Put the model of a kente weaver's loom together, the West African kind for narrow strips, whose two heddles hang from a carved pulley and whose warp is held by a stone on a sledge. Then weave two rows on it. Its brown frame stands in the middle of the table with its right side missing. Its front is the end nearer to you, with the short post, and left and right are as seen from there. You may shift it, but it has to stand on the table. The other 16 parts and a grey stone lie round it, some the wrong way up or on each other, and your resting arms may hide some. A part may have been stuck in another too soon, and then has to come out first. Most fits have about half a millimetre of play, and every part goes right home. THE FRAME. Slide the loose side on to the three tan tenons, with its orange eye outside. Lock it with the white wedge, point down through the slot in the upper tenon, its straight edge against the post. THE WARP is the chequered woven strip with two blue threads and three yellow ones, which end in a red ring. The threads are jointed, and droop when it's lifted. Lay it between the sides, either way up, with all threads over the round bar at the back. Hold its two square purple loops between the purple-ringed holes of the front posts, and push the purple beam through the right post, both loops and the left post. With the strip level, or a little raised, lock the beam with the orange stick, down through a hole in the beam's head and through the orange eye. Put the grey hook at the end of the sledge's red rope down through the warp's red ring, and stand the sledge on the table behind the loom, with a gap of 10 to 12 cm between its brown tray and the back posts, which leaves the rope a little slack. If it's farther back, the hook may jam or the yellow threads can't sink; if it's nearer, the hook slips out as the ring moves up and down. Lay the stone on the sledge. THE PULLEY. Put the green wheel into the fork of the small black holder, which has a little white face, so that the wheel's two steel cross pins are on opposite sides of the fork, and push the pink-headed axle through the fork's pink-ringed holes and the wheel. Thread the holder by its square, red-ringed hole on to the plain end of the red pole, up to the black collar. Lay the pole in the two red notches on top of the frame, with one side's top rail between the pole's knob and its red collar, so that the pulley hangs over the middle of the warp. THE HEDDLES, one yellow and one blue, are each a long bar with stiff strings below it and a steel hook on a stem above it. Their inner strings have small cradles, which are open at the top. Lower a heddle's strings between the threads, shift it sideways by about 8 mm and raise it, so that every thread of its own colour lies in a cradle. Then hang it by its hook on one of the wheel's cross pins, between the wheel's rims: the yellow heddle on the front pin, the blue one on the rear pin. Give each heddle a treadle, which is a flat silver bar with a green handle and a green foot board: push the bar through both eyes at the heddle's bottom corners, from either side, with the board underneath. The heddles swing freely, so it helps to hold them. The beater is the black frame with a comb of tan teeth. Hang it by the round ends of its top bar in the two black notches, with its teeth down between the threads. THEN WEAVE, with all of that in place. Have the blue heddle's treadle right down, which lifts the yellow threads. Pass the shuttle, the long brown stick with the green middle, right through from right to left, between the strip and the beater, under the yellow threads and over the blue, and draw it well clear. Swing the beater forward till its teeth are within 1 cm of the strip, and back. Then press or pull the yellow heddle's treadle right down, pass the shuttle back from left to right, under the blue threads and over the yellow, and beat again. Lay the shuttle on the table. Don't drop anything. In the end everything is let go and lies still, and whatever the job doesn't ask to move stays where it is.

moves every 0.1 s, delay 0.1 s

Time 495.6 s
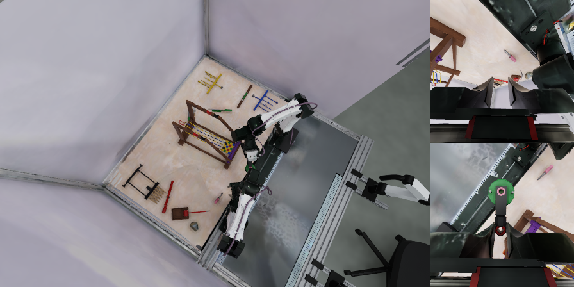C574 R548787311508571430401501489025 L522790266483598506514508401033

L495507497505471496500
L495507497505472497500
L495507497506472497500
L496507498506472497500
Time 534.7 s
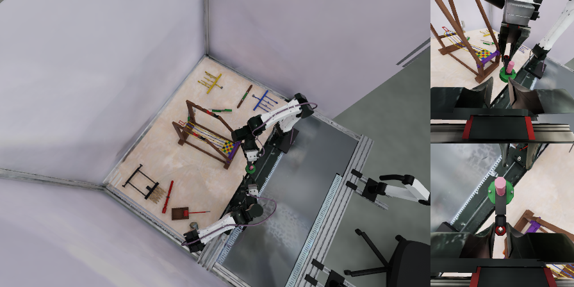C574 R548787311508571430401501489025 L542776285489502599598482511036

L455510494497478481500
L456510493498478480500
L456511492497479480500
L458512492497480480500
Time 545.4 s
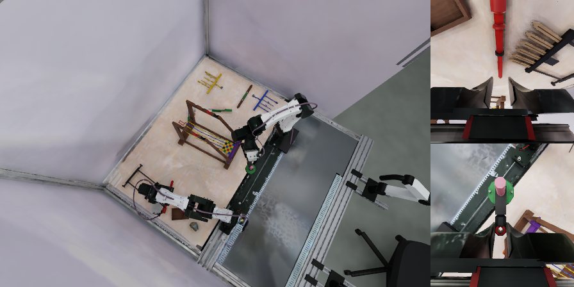C574 R548787311508571430401501489025 L431814269499600501403498523036

L501519500
L501518500
L501518500
L502518500
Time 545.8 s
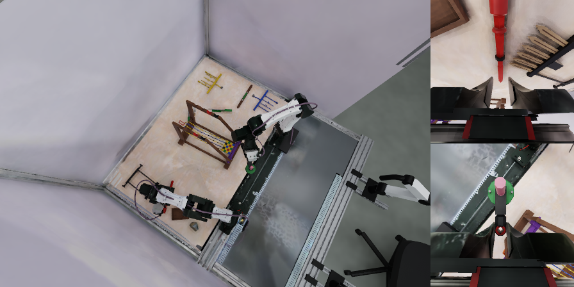C574 R548787311508571430401501489025 L432818269499600501403499523036

L502518500
L502518500
L502517500
L503514500
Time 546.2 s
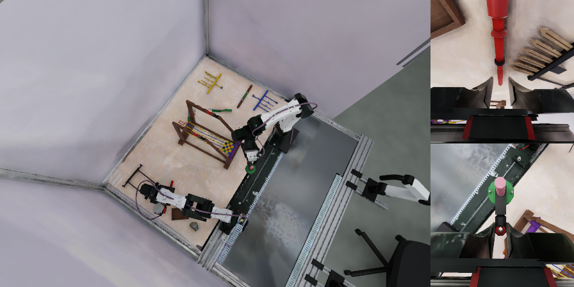C574 R548787311508571430401501489025 L432821269499600501403499523036

L503510500
L503508500
L503508500
L504508500
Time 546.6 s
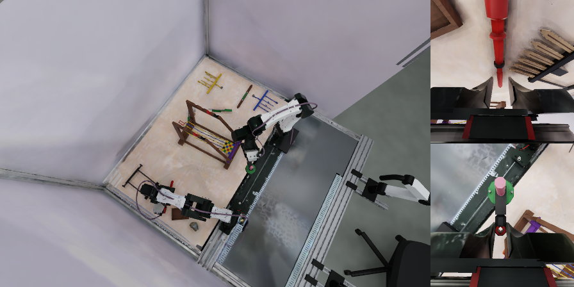C574 R548787311508571430401501489025 L431822269498600501403498523036

L504507500
L504508500
L504507500
L504507500
L504507500
L504507500
L504507500
L504507500
L503505500
L501503500
hold
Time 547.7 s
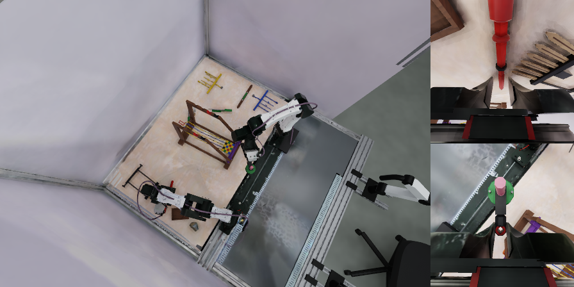C574 R548787311508571430401501489025 L432824268499600501403499522036

hold
L501501501501500500465
L501501501501500500465
L501501501500500500478
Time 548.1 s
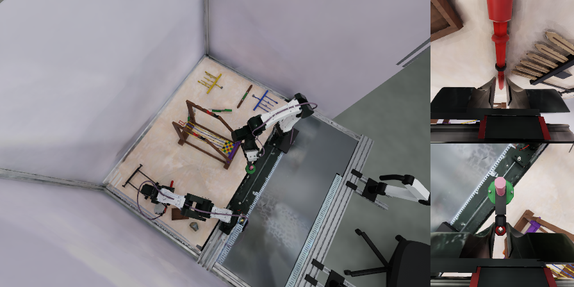C574 R548787311508571430401501489025 L432824268499600501403499522018

L501500500500500500488
L501500500500500500488
L501500500500500500488
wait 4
L508496512500504500490
L515492523500508500490
L521491533500512500490
L527490543501516500490
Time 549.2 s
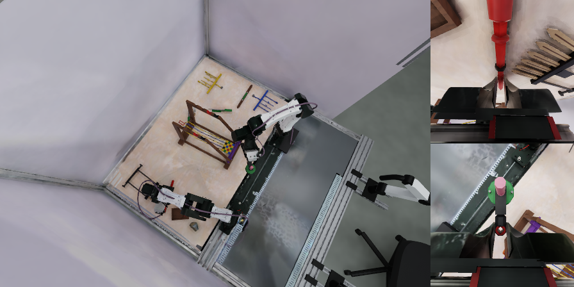C574 R548787311508571430401501489025 L433824270499600501403499525013

L525490537501515500490
L500500500500500500490
L500500500500500500490
L497499495
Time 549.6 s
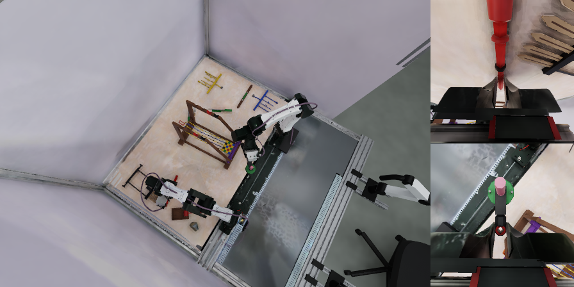C574 R548787311508571430401501489025 L437824277500600502405499532013

L498499496
L498499496
L498499496500499500526
L498499496500499500526
L498499496500499500524
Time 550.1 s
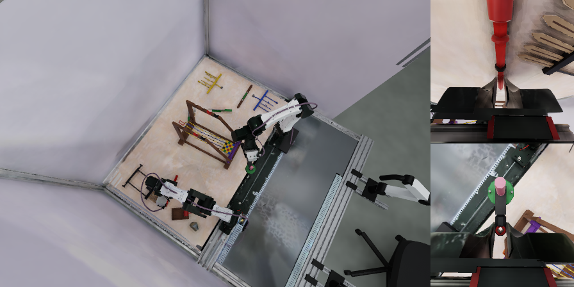C574 R548787311508571430401501489025 L437824277500600503405499531026

L497499497
L497499497
L497499498
L498499498
L498499498
L498499498
L498499498
L498499498
L498499498
L498499499
L499499498
L498499498
L498499499
L499499499
L498499499
L498499499
L498499498
L499499499
L499499499
L499499498
L498499498
L498499499
L498499499
L499499499
L498499499
L498499498
L498499498
L498499499
L498499499
L498488498499502501500
L497477497499503501500
L494470495499506501500
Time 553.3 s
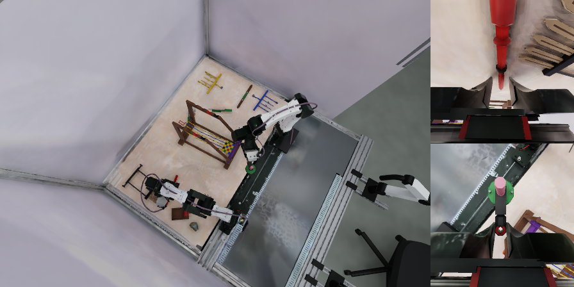C574 R548787311508571430401501489025 L437824277501600503405500531039

L492464494499510502500
L490467492499515502500
L493472490498519502500
L494479490498520501500
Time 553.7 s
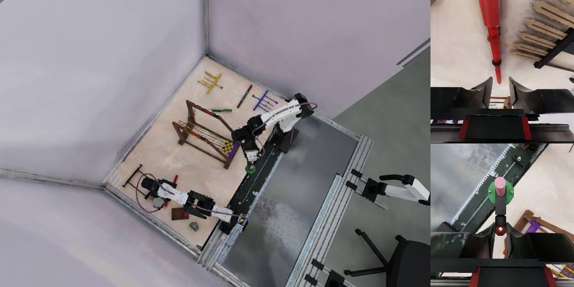C574 R548787311508571430401501489025 L434818275500600503407499537039

L496485490498519501500
L496490491498518500500
L497494493498515499500
L498496495498512499500
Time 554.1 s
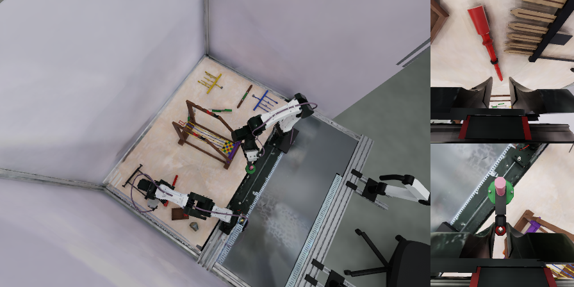C574 R548787311508571430401501489025 L432814273498600503413497550039

L499496497498508500500
L500495499498506500500
L499495499499504500500
L499495500499503501500
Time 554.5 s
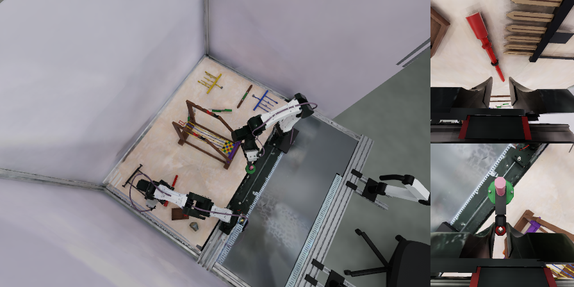C574 R548787311508571430401501489025 L432814272500600502416498555039

L498495500499503501500
L498495500
L498495500499503501500
L498495500
L498495500
L498495500
L498495500
L498495501
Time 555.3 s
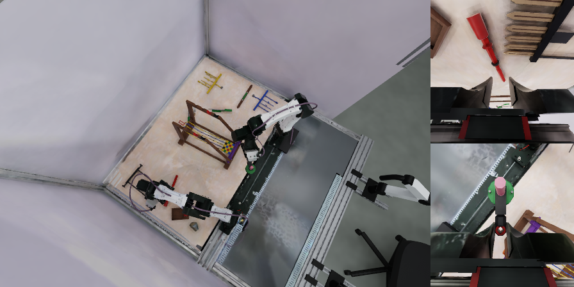C574 R548787311508571430401501489025 L432814272500600502417499556039

L498496501
hold
hold
hold
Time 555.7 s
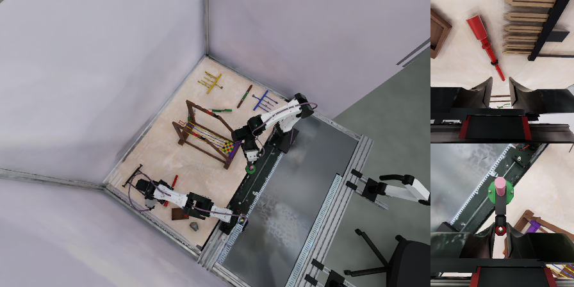C574 R548787311508571430401501489025 L432813271499600502418498557039

hold
hold
hold
hold
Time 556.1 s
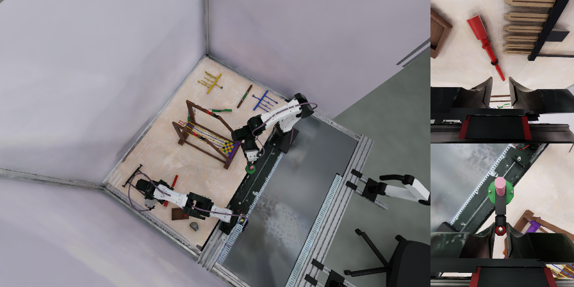C574 R548787311508571430401501489025 L431812271499600501418498557039

L501504495500493499500
L503507489501485499500
L504511485501480499500
L505515482501476499500
L501511486501478502500
L496506492502482505500
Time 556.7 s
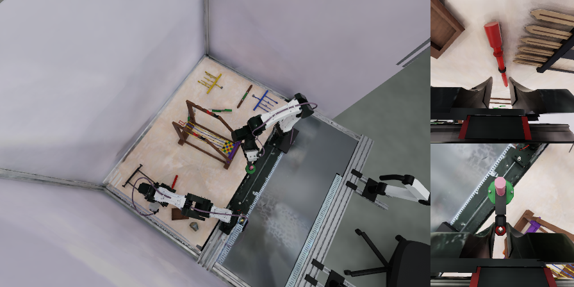C574 R548787311508571430401501489025 L435819267505600499411505546039

L494501497502487506500
L493499498502490506500
L493498498502492505500
L495500498502494505500
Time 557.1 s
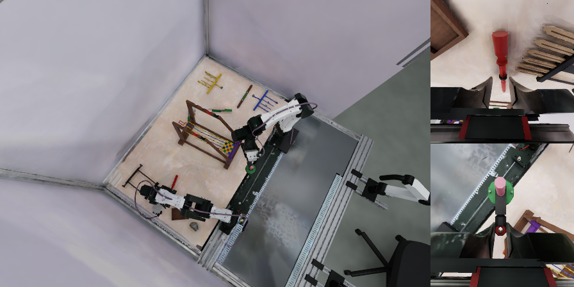C574 R548787311508571430401501489025 L434822266504600500407503537039

L497501498502495504500
L498503498502495503500
L498501498501495503500
L497499498501495503500
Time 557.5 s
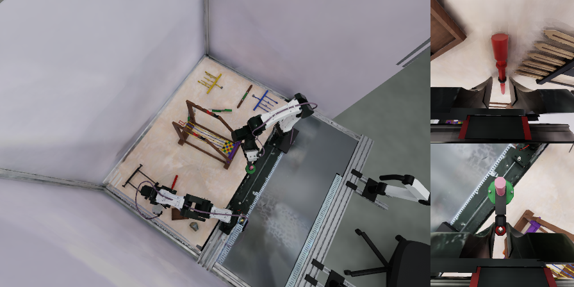C574 R548787311508571430401501489025 L434824266502600500407502536039

L499498498501495502500
L500498497501496502500
L500498497501496502500
L500498497501496502500
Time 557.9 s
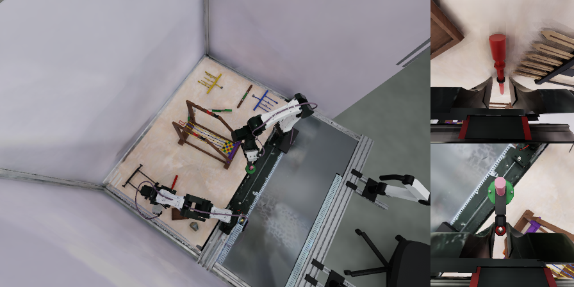C574 R548787311508571430401501489025 L433824266501600501407501536039

L501498497501496501500
L501497497501496501500
L501497497501496501500
L500498497501496502500
L500498497501496502500
L500497497501496502500
L501498497501496501500
L501498497501496501500
L501498497501496501500
L500498497501496502500
L500498497501496502500
L501498497501496501500
L500497497501496501500
L501498497501496501500
L501498497501497501500
L501497498501497501500
L501498498500497501500
L501497498500497501500
L501497498500497501500
L501497498501497501500
L500497498501497501500
L500497498501497501500
L501497498501497501500
L500498498501497501500
L500497498501497501500
L501497498501497501500
L501498498500497501500
L501497498501497501500
L501497498501497501500
L501498498500497501500
L501498498500497501500
L501497498501497501500
L501497498501497501500
L501497498
L501498498
L501498498
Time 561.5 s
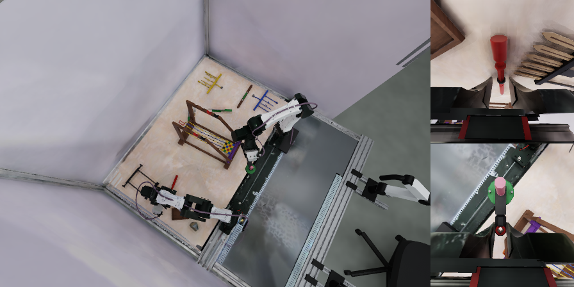C574 R548787311508571430401501489025 L433824266501600501406501535039

L500497498
L500497498
L500497498
L500497498
L500498499
L500498499
L500497499
L501497499
L501498498
L500497499
L500497499
L500497499500498501461
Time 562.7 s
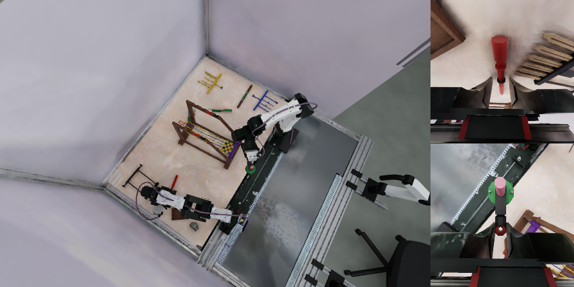C574 R548787311508571430401501489025 L433824266501600501406500534039

L500497499500498501461
L500497499500498501476
L500497499500499501481
L500497499500499501481
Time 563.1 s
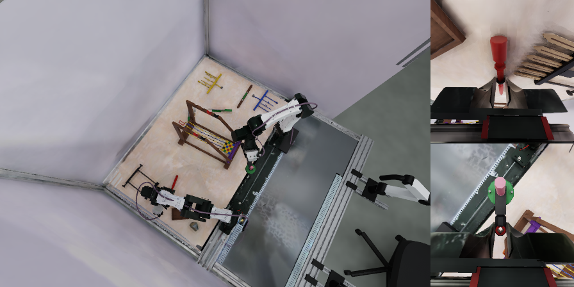C574 R548787311508571430401501489025 L433824266501600501406500534020

L500497499500499501481
L500497499
L500497499
L500497499
L500497499
L500498499
L500497499
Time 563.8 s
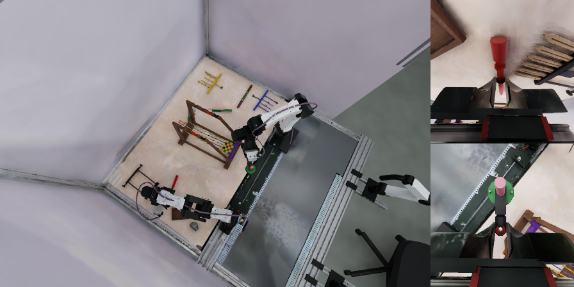C574 R548787311508571430401501489025 L434824266500600501406500533020

L500498499
L500497499
L500498499
L499498499
L499498499
L500497499
L500497499
L500498499
L499497499
L499497499
L499497499
L500497499
L499497499
L499497499
L500498499
L500498499
L500498500
L500497500
L500498500
L502487502
L503476505500501500490
L509472512500503500490
L512470521500506501490
L517476531501509502490
L521483538501511501490
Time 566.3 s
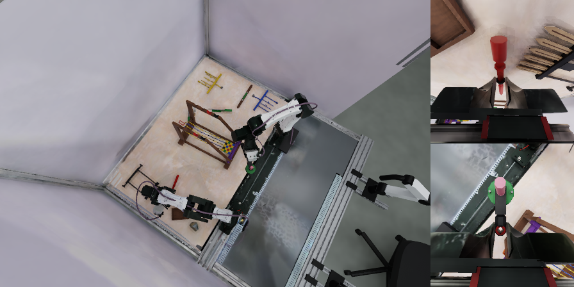C574 R548787311508571430401501489025 L436819267501600501406501535020

L517489531501508501490
L516496525501507500490
L515500520500505499490
L514501516500505499490
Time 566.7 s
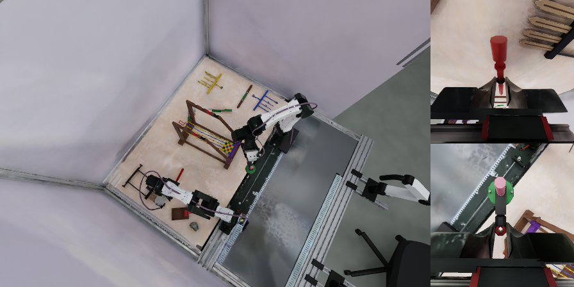C574 R548787311508571430401501489025 L441817277499600501410499544020

L511505515501504500490
L509508513501504500490
L506508511
L502507509
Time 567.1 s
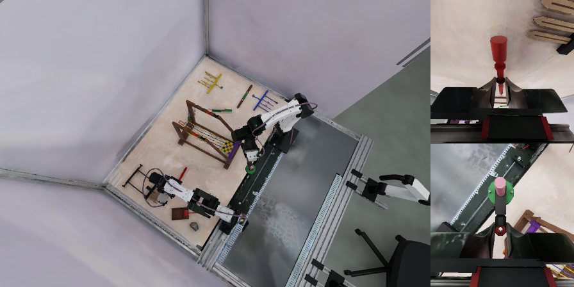C574 R548787311508571430401501489025 L444819279501600500411501546020

L500508509
L500510507
L500511507
L501512507
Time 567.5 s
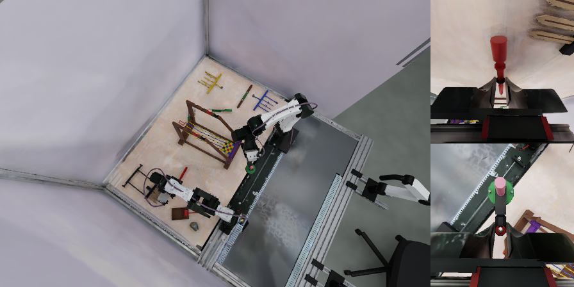C574 R548787311508571430401501489025 L445820280500600501412500547020

L501510507
L502508506
L502507506
L503507506
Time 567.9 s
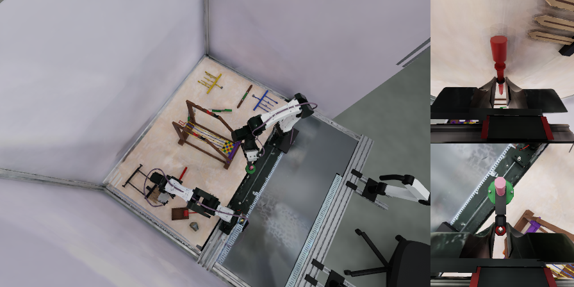C574 R548787311508571430401501489025 L444821280499600501412499547020

L503507506
L503507506
L503507505
L503507503
L502507503
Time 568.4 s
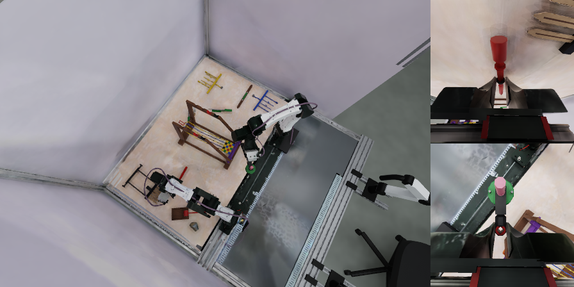C574 R548787311508571430401501489025 L444821280499600501412498547020

L503507503
L503507503
L503507503
L503507503
L503507503
L503507503
L502506502
L501503501
hold
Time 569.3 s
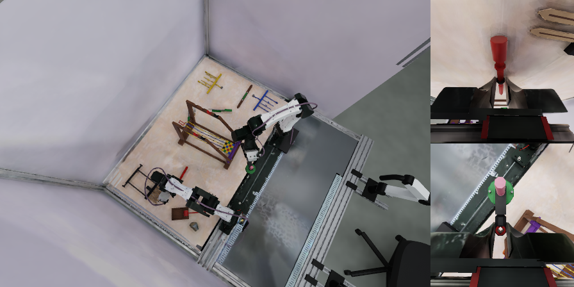C574 R548787311508571430401501489025 L445823281500600501412500548020

hold
hold
L499499498500500500520
L498499496499499500520
L498499496499499500519
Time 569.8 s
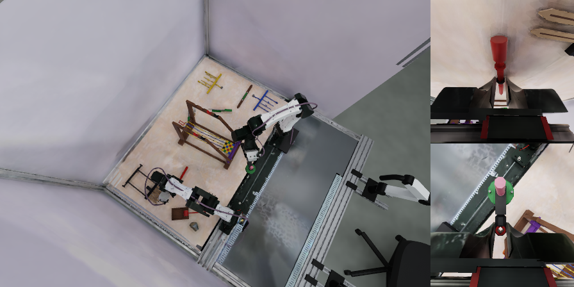C574 R548787311508571430401501489025 L445823281500600501412500548029

L498499497
L498499498
L498499498
L498499498
L498499498
L498499498
L498499499
L498499499
L498499499
L498499499
L498499499
L498499499
L498499499
L498499499
L498499499
L499498499
hold
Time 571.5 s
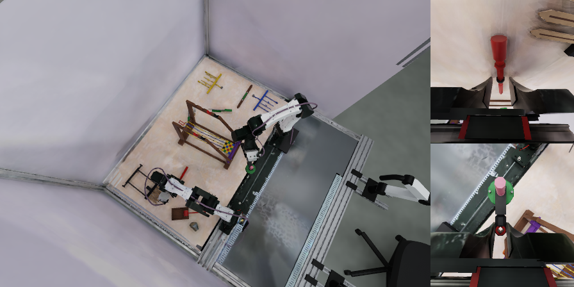C574 R548787311508571430401501489025 L444823281500600501412500548039

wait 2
L498489495
L495480491
L491475484
L490473479
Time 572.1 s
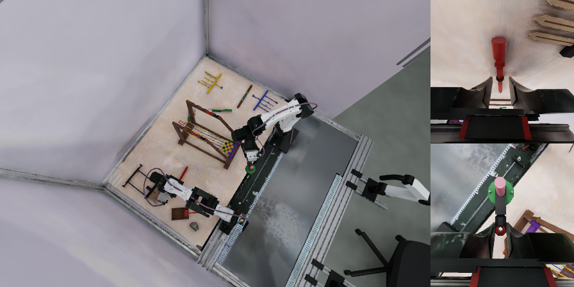C574 R548787311508571430401501489025 L443821280500600501411500546039

L490478473
L491482473499503500500
L493485477500504500500
L494489481500504500500
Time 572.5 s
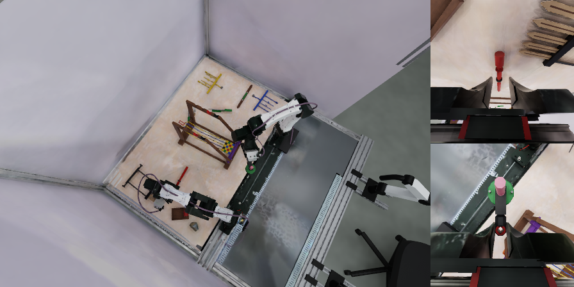C574 R548787311508571430401501489025 L439817272501600500410501543039

L496492485500505500500
L497495487500505500500
L497497490500505500500
L497498491500504500500
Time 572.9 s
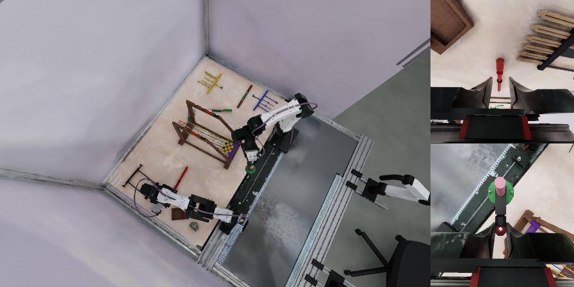C574 R548787311508571430401501489025 L436815267501600500410501543039

L497499492500504500500
L497500492500504500500
L498502491500504500500
L499502494500504500500
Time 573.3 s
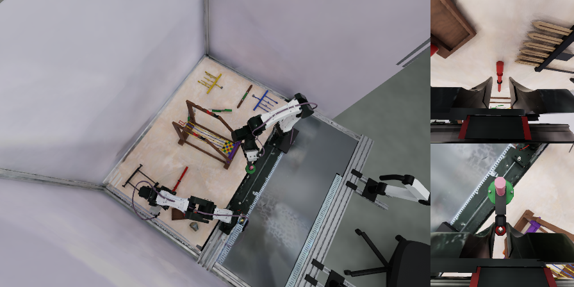C574 R548787311508571430401501489025 L435815264501600500410501544039

L500501497500504500500
L500501499500504500500
L501501500500503500500
L501501500500503500500
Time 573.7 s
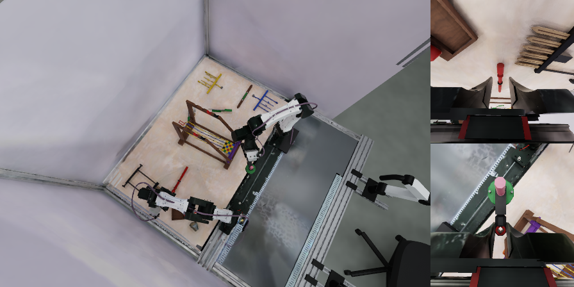C574 R548787311508571430401501489025 L435815263501600500410501544039

L501508500500503500500
L501513499500503500500
L501517499500503500500
L502517499500503500500
L503517499500503500500
L503516499500503500500
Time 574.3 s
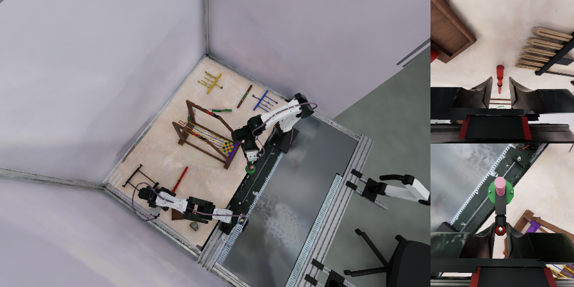C574 R548787311508571430401501489025 L435817263501600500410501544039

L503516498500503501500
L503517498500503500500
L503518498500503500500
L502515498500503501500
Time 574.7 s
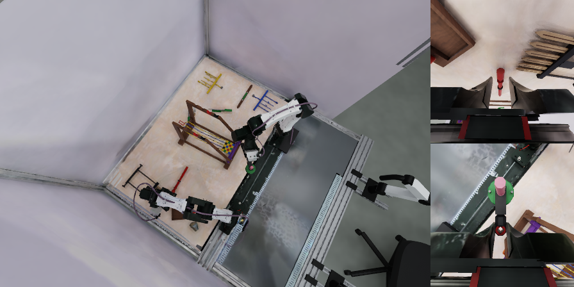C574 R548787311508571430401501489025 L435819263501600500410500544039

L503513499500503501500
L503510499500503500500
L503507499500503500500
L503506499500503500500
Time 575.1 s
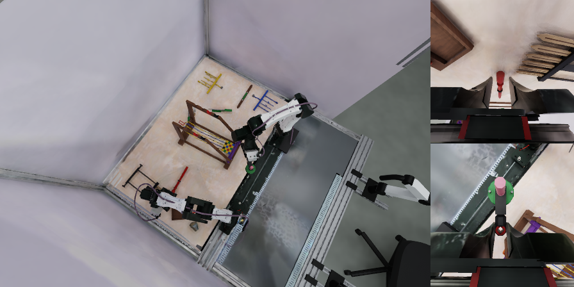C574 R548787311508571430401501489025 L435822262500600500410500544039

L503506499500503500500
L503506499500503500500
L503506499500503500500
L503506499
L502504499
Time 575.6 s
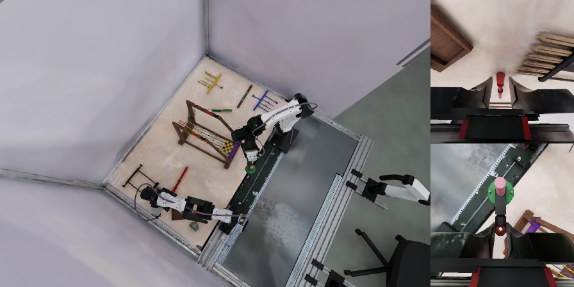C574 R548787311508571430401501489025 L435822262500600501411500545039

L501502500
hold
hold
hold
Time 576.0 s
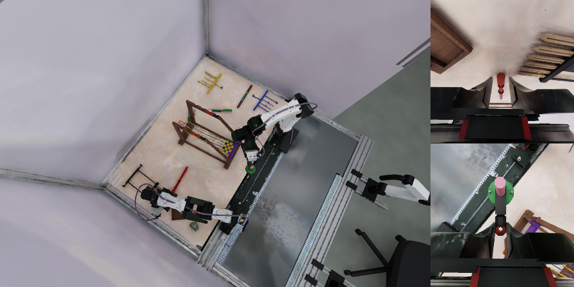C574 R548787311508571430401501489025 L435823262500600501411499546039

hold
hold
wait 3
L500500500500500500461
L500500500500500500461
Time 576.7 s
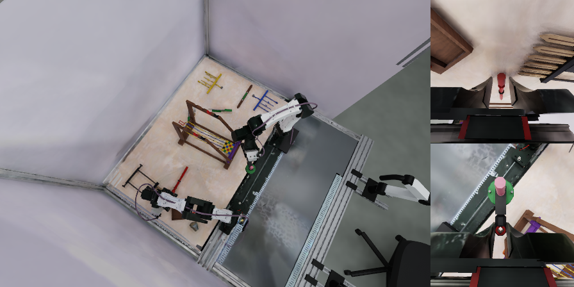C574 R548787311508571430401501489025 L435823262500600501411500546032

L500500500500500500476
L500500500500500500481
L500500500500500500481
L500500500500500500481
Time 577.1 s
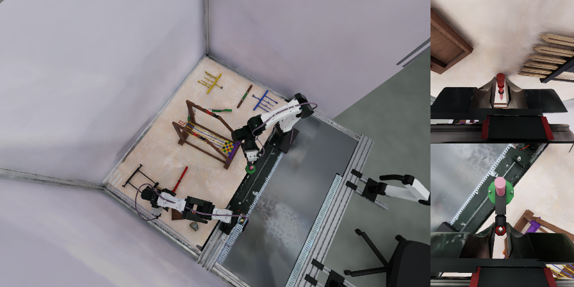C574 R548787311508571430401501489025 L435823262500600501411500546020

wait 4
R502498498504495506490
R504496497508491511490
R506493495512487516490
R506489495513484520490
R504486497514484522490
R501486499514484523490
